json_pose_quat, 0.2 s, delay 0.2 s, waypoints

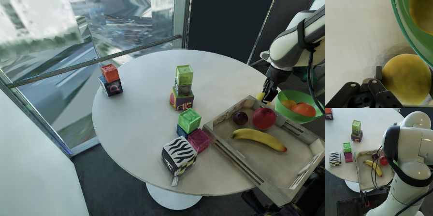R 502 -218 21, -4 2 -100, -54 84 4, 54. Camera 324 438 505, 58 -38 -72, -55 -83 -1
{"arm": {"position": [0.502, -0.218, 0.021], "rotation": [0.018, 0.284, -0.958, -0.016], "gripper": 0.054}}

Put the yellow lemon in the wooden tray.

{"arm": {"position": [0.494, -0.213, 0.051], "rotation": [0.017, 0.287, -0.958, -0.018], "gripper": 0.014}}
